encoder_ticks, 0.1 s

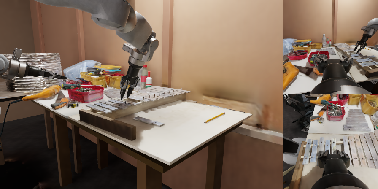R joints 5 66 -56 57 20 -19 -66, 587 -62 86, -2 43 -90, 100 5 0, 37. L joints 109 -74 -34 -128 -15 14 -2, 423 225 169, 95 -13 -27, -13 -99 -1, 102. Camera -57 -851 334, 67 70 -23, 72 -69 0
2104,2796,1412,2693,2272,1829,1298,37,3284,1210,1660,589,1878,2202,2027,102

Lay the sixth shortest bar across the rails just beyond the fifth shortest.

2097,2731,1418,2823,2278,1774,1321,37,3284,1210,1660,589,1878,2202,2027,102
